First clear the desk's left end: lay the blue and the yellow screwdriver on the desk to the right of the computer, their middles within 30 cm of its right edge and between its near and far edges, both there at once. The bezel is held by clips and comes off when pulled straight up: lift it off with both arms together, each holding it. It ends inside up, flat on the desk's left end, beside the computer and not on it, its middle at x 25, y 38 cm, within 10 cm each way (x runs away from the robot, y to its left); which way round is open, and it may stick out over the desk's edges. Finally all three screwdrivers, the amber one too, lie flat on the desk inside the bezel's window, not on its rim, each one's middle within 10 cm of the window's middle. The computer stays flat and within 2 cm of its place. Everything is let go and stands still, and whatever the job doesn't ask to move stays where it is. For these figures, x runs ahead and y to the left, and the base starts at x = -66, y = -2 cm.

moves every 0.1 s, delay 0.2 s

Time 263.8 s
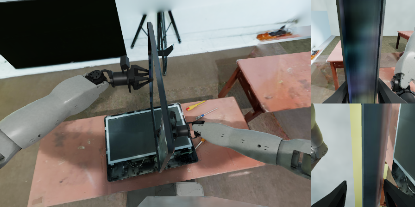C561 R497683311401499487499600500052e623623264 L495627355599501512512500401037e383604259 E500562

R502503500 L498498502
R502502500
R517503502 L489504498500499503490
R532503504 L479508496499499507490
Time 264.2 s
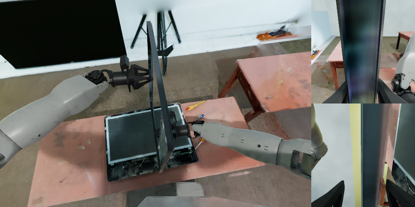C561 R497683311401499488499600500055e624623264 L495626355599500512512500401037e383603259 E500562

R549503506501500499500 L466513494498499512490
R558504507503501497500 L458516494498499515490
R564500506509502492500 L452517492498500518490
R567497502513502489500 L448515492498500520490
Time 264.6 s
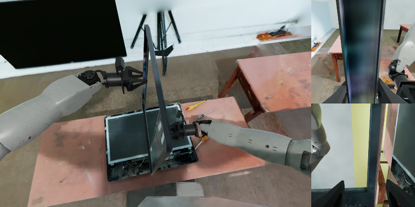C561 R509682313401498488498600501055e630619262 L487630353598511513514498401037e378599255 E500562

R565492500516503488500e546469473 L442514493498499521490
R544495500511503491500e530480478 L462506497499499512490e487485487
R543496496511503492500 L462508496499500513490e489487487
R527500493507501494500 L480508496499500508490
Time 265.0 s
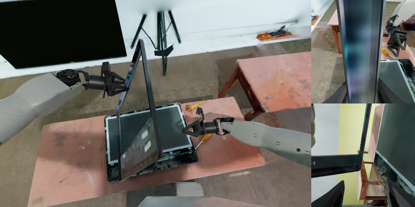C561 R535680316401515493514597520055e646607255 L464637350591539514515499401037e369588249 E500562

R533497492509501492500 L467521486496501513490
R526499497507501493500 L473515490497500510490
R538495496510501492500 L460516491497500514490
R550495498515502489500 L449519492497499517490
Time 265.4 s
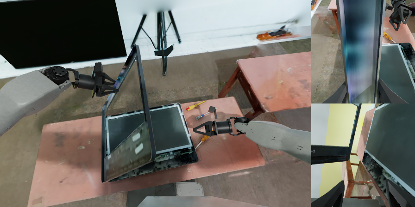C561 R545679314403524497522593530055e654600249 L456641348585550513515499401037e366584246 E500562

R538494497511502492500 L463513494498500512490
R544495499510503491500e519477475 L458512495498499513490
R548495498515503488500e520473471 L449519493497500517490
R556493492517503487500 L440524491497500519490
